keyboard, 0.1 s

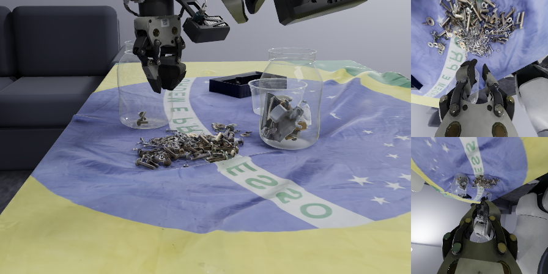R 37 23 522, -1 79 61, -93 21 -29, 13. L -74 165 833, 5 100 -3, -70 1 -71, 11. Camera 266, 0 29 96, 100 0 0

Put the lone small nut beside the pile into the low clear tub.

R> z2 L> a4 f3 s2 e1 x1
